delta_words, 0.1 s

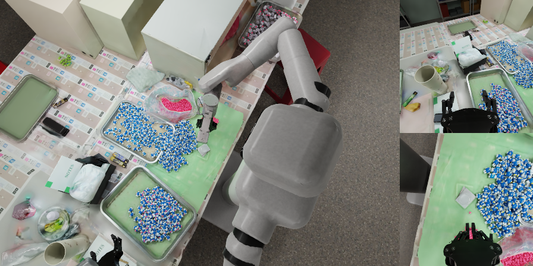R 27 1048 326, -9 95 -30, -97 -2 22, 6. L -303 847 -123, -53 59 61, 76 2 64, 70. Camera 1106, 0 96 29, 100 0 0

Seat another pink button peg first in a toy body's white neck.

R right 7 up 13 away 4 tipnear 9 cw 7 tipleft 2 close 3
